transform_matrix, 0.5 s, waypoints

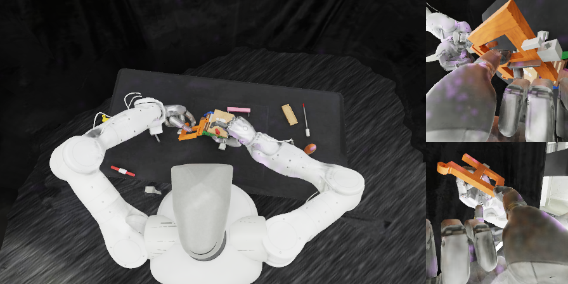R 400 -16 272, 15 86 -48, -75 -22 -63, 32, tips -46 -75 199, -44 -115 199, -24 -78 98, -3 -82 92, 18 -87 80. L 429 75 234, -49 -60 -63, 82 -7 -57, 13, tips -41 82 193, -42 103 194, -25 75 101, -5 78 96, 15 80 86. Camera 42 -27 1288, 30 1 -96, 2 -100 -1
right matrix: 0.646 -0.748 0.153 0.400 -0.455 -0.216 0.864 -0.016 -0.613 -0.628 -0.480 0.272; gripper: 0.032; thumb: -0.046 -0.075 0.199; index: -0.044 -0.115 0.199; middle: -0.024 -0.078 0.098; ring: -0.003 -0.082 0.092; little: 0.018 -0.087 0.080
left matrix: -0.296 0.819 -0.491 0.429 0.795 -0.074 -0.602 0.075 -0.530 -0.569 -0.629 0.234; gripper: 0.013; thumb: -0.041 0.082 0.193; index: -0.042 0.103 0.194; middle: -0.025 0.075 0.101; ring: -0.005 0.078 0.096; little: 0.015 0.080 0.086

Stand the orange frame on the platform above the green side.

right matrix: 0.691 -0.707 0.150 0.393 -0.453 -0.263 0.852 -0.014 -0.563 -0.657 -0.502 0.267; gripper: 0.034; thumb: -0.046 -0.076 0.199
left matrix: -0.321 0.796 -0.513 0.412 0.783 -0.081 -0.616 0.061 -0.532 -0.600 -0.598 0.236; gripper: 0.000; little: 0.015 0.081 0.086
